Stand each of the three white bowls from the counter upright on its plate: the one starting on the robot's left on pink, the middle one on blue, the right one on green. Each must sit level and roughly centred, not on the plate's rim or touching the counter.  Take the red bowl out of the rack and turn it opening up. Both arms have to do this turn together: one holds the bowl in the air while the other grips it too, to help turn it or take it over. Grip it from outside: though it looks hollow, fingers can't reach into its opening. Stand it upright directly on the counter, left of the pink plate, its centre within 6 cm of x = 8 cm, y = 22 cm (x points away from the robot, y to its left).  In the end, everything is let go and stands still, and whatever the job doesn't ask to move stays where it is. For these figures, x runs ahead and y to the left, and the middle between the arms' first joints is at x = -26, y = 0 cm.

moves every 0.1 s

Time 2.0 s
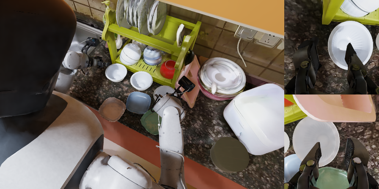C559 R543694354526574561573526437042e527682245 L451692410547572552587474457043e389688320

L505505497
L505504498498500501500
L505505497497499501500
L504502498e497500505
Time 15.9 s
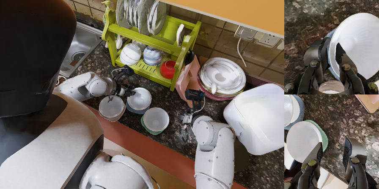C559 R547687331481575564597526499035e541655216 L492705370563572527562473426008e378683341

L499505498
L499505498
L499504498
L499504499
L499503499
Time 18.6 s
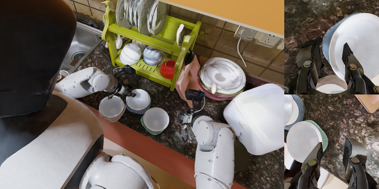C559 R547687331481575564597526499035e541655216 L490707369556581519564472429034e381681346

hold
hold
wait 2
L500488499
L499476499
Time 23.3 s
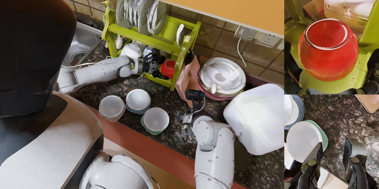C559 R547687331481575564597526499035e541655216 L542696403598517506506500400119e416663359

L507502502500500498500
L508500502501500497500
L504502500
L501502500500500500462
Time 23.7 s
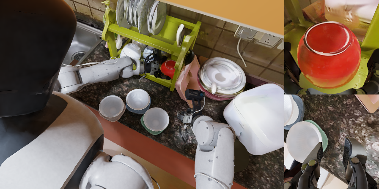C559 R547687331481575564597526499035e541655216 L544697404599514506506500400113e420660358

L500501500500500500462
L500501500500500501474
L500501499500500501481
L500500500500500500481
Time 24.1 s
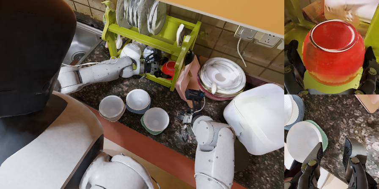C559 R547687331481575564597526499035e541655216 L544697403599515506506500400101e420660358

L500500501500500500481
hold
hold
hold
hold
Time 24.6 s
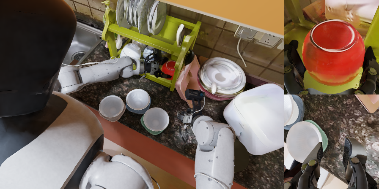C559 R547687331481575564597526499035e541655216 L544697404599515506506500400101e420660358

R500498501504497497512 L499497499
R500495501508495494512 L497493499
R500494501511494492525 L486492499
R500494502512493491519 L478491498
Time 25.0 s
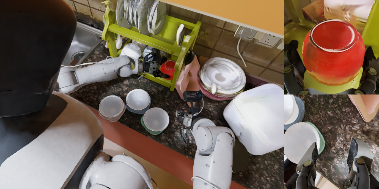C559 R548684332483568571598515509058e537658214 L541695403599516506506500400101e413664359

R499495501511493492528 L474492489497499499490
R499495501510494493519 L475490478495500499490
R500495501509495494511 L475488472495501499490
R499495501509495494516 L475489474494500500490
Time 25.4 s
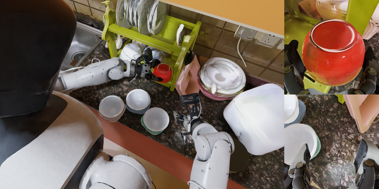C559 R548682333483559579598502520084e531662211 L530693395598518505506494400101e398672357

R498496501509495494515 L476488474492500500490
R497496501509495494509 L476487473491501500490
R498498501505497497500 L485491484494500499490
R495496502507496495511 L483489488490500500490e485509488
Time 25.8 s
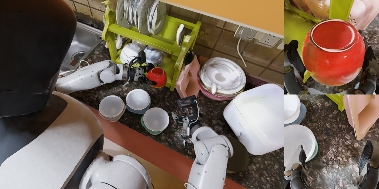C559 R547681333482552583596492526098e526666211 L522690386598520502505482402101e388677353

R492494503512493491511 L477486484484501502490
R488494503514492491513 L475482485482501501490
R486495503513492491508 L477484488481500502490
R484493504514492491509e484508498 L479485491481500502490
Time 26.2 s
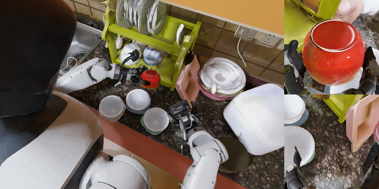C559 R543678335478538590590471534113e518673212 L513685379597524494506456410101e381679349

R482493505514492491506e487505497 L480484491482501502490
R478499503512491490505 L479485492482501502490
R477497504513491491500 L479485492482501502490
R476494505514491492500e494499496 L479486493482500502490
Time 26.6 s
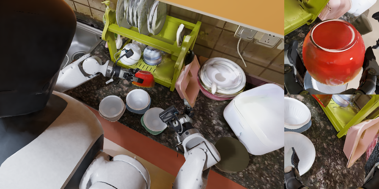C559 R535675337472524593579451537119e512676212 L504681375596526485507433426101e376680348

R476494505514491491500e507487488 L480485492482500502490
R474501502511491490500 L480485492482501502490
R474501503511491491500 L480485492482501502490e494503491
R474499503512491491500e515487495 L479486492482500503490e494504490
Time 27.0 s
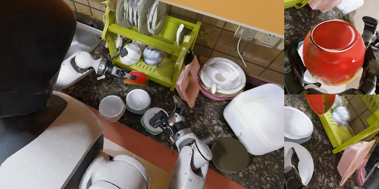C559 R525673339463510592566433534119e515673209 L496676371594525477510416447101e372680345

R475499504513491490500e517488497 L480485491481500502490
R473502503511490489500 L480485491482501502490
R474499504512491490500 L480487492482501503490
R475496506513491490500 L480486492482501502490
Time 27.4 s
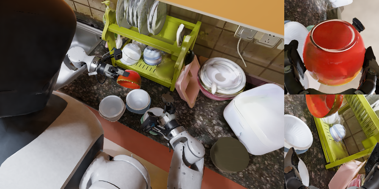C559 R515672340452500588550418527119e520670210 L488671367592522469513405472101e369681342

R475497507513491490500 L479486492482500502490
R476496509513491490500 L481488493483500503490
R476496511513491490500 L482489493485501502490
R476496514513491490500 L490493497492500501490
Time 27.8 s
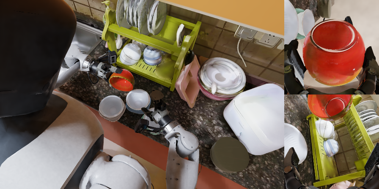C559 R505671344440492580534407516119e523673216 L480667364591518463517402495101e366681340

R477495515512491491500 L497497500
R486496511508495494500
R489496510507496495500
R488498510507496495500
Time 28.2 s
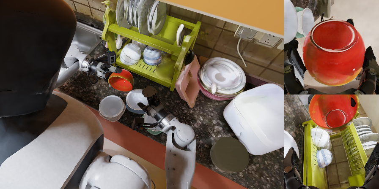C559 R499670348434489574524403508119e525676223 L480666364591518463517402495101e366681339

R488497510507496496500
R490497509505496497500e506502514
R493498507503497498500e506500510
R495499505503498497500
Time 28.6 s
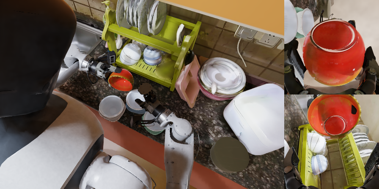C559 R495669351429487570519402501119e527678229 L480666364591518463517402495101e366681339

R495499504503498497500
R495499504503498498500
R495499505503498498500
R494499505503498498500
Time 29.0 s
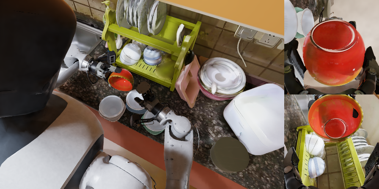C559 R493668353427487567515401498119e527678232 L480666364591518463517402495101e366681339

R495498504503499499500
R497499502
hold
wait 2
R491497509
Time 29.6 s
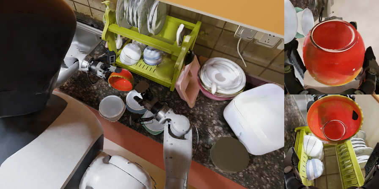C559 R492668354427486567515401496119e527679234 L480666364591518463517402495101e366681339

R485495516
R487494512
R489495510
R489496511
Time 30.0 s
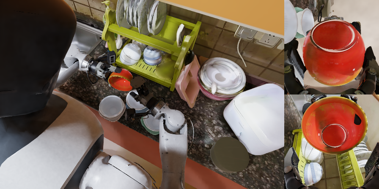C559 R487667359427486567515401496119e526681238 L480666364591518463517402495101e366681339

R489496510
R491497508
R495499505
R496499504
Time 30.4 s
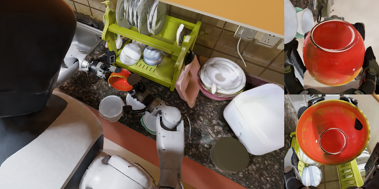C559 R484666362426486566515401495119e525682241 L480666364591518463517402495101e366681339

R496499505
R495499505
R495499505
R495499504
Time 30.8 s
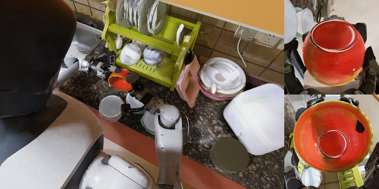C559 R482665364427486566515401496119e524683243 L480666364591518463517402495101e366681339

R495499504
R497500503499500500460
R499500501499500500460e504498502
R500500500500500500460
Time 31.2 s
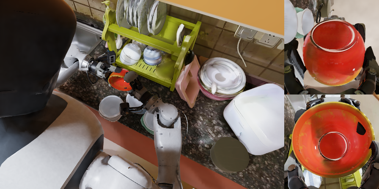C559 R481665365427486566515401496107e524683244 L480666364591518464517402496101e366681339

R500500500500500500460
R500500500500500500460
hold
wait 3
L500500500500500500521
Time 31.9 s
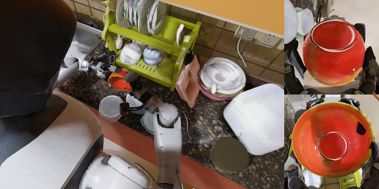C559 R481665365426486566515401496107e525683244 L480666364591518464517402495102e366681339

L500500500500500500521
L500501500500500500516
hold
hold
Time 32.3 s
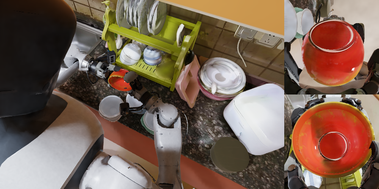C559 R481665365426486566515401496107e525683244 L480666364591518463517402495120e365681339

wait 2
L488498505
L475496510
R496503503496500501490 L469492516501499500500
R492506506492499501490 L469489517502498500500
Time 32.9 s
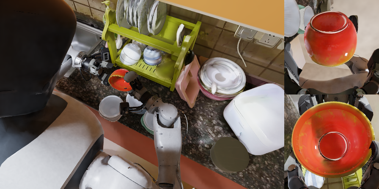C559 R481666365427488567515401499107e525683244 L472664367591517463517402496120e361680339

R487505506491498502490 L469487518503497499500
R491501503495499502490 L481492511503498499500e481490504
R489502503494499502490 L484490512504497500500e481488506
R486506506490499502490 L479485515505496501500
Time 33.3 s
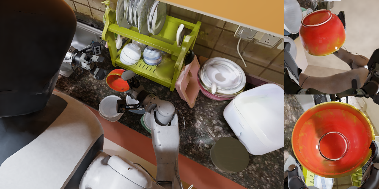C559 R477670368426496568517402513107e524683247 L462659374593518468516402492120e353676341

R483506507488499503490 L475481520506495500500
R489502504493499502490 L484488512504497500500
R489502504494499502490 L484488512504497499500
R486506506490499502490 L479483516505496499500e482486503
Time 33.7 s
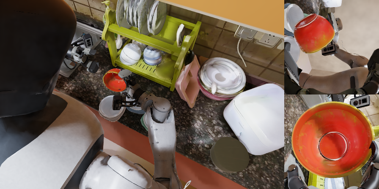C559 R473673370426504567520406527107e523684250 L454653380595519474516402487120e349673341

R483506507489498503490 L475480521506495500500e478483505
R489502504494499502490 L484488513504497501500
R490503505493499502490 L484487512504497500500
R486507506489499503490 L479484516505496499500
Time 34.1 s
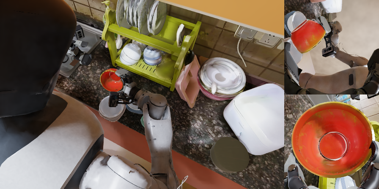C559 R469676373426511566522411540107e521685254 L447647386596520480517403481120e343668342

R483506508489499503490 L475480520506495499500
R488502505493499502490e504498510 L484488513504496500500e485486501
R489502505493499502490e506496511 L484487514504496500500e484484501
R488508506490499501490 L479485516505496500500
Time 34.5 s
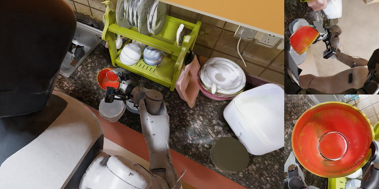C559 R464679375425518564524418552107e520685259 L439641392597521487517405476120e338664343

R485509507488498502490 L474480521506495499500
R488502505493498503490 L484488513503496500500
R486504507491499503490e503496515 L484487513504496500500e489487500
R481511509485499503490e500496521 L479483516505496499500e487484501
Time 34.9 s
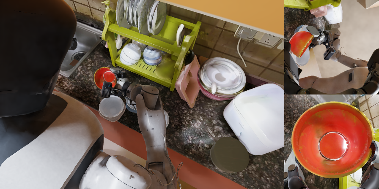C559 R459682378424525559527429565107e518686265 L431634398598520494517406470120e335660343

R485508506489498501490 L484488514504496500500
R484506508489499503490 L494496506
R480510510484499504490e498494524
R477511512482499504490e505488530 Le493492500
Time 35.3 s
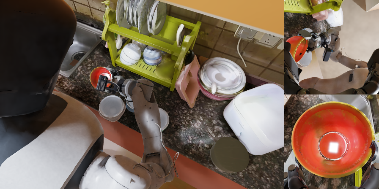C559 R452687381422534552529446579107e516684273 L429632400598520496518407469120e333658343

R478513512482498502490 Le492490499
R478514511482498503490
R477514510482498504490
R478515509482498503490
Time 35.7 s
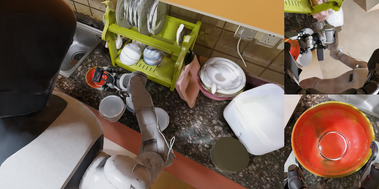C559 R444694385419543540529471591107e515680285 L429632401598520497518407469120e331656343

R479515508482498503490e497483530
R480516506482499504490e499482528 Le493491499
R485518505484499502490 Le493491499
R490513503490499501490 L499502500
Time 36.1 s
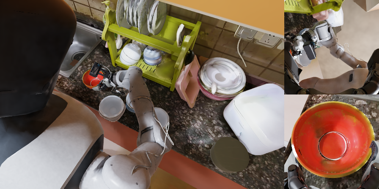C559 R438701387417547529529493595107e514675294 L429632401598520497518407469120e330654343

R492509502495499501490
R494510500497499501490e508489509
R495510500497499501490e511487509
R501512500
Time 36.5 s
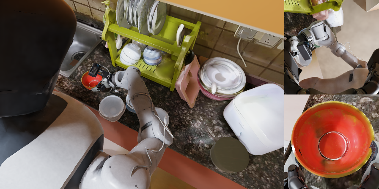C559 R436705388416548525528500596107e515671298 L429632401598520496518407469120e330654343

R501507501 Le495493500
R499504499e507492505 Le495493500
R497504499e509490506
R501508499
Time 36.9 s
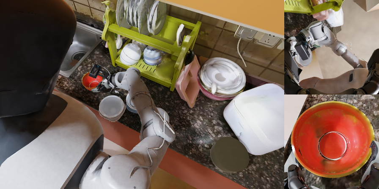C559 R436707388416548525528500596107e517669299 L429632401598520497518407469120e329653342

R502508500
R500506500
R499503499e505493504
R498501498e505493504
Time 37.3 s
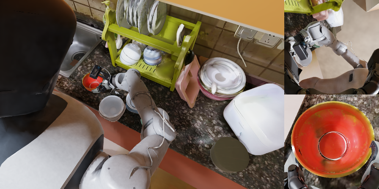C559 R436709388416547525529500596107e517668299 L429632401598520497518407469120e329653342

R501501499
hold
hold
hold
R500501500499500500514
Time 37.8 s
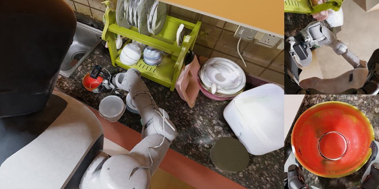C559 R436709388416548525528500596107e518667300 L429632401598520497518407469120e329652342

R500501500499500500514
R500501500500500500512
hold
hold
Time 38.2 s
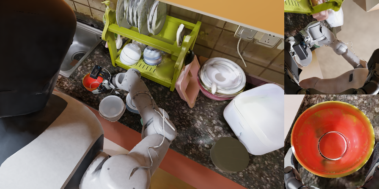C559 R436709388416548525528500596120e519667300 L429632401598520497518407469120e329652342

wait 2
R508492497
R517484495
R528472494
R534464492e536479490
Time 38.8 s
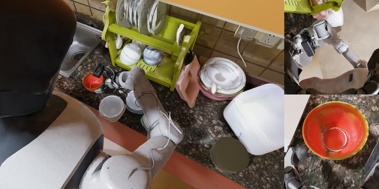C559 R442701385415547524528501596120e525664297 L429632401598520497518407469120e329652342

R535460491e538474490
R536463490
R528469492
R522475494
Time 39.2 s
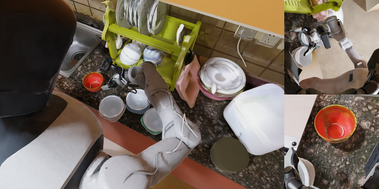C559 R454688381416548524528501596120e537656293 L429632401598520497518407469120e329652342

R512486497
R506494500
R501498500
R500498500
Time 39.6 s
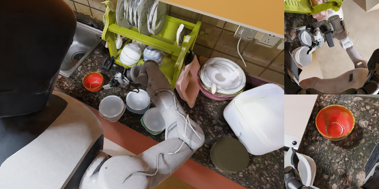C559 R456686381416548525528500596120e539655292 L429632401598520497518407469120e329652342

hold
hold
hold
hold
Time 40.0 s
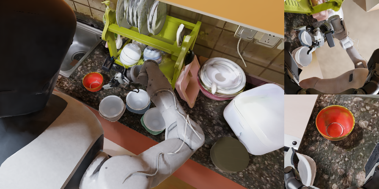C559 R456685381416548525528500596120e539655292 L429632401598520497518407469120e329652342

hold
hold
hold
hold
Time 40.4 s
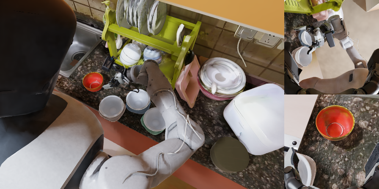C559 R456685381416548525528500596120e539655292 L429632401598520497518407469120e329652342

hold
hold
hold
hold
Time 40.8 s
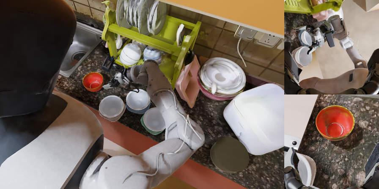C559 R456685381416548525528500596120e539655292 L429632401598520497518407469120e329652342

done
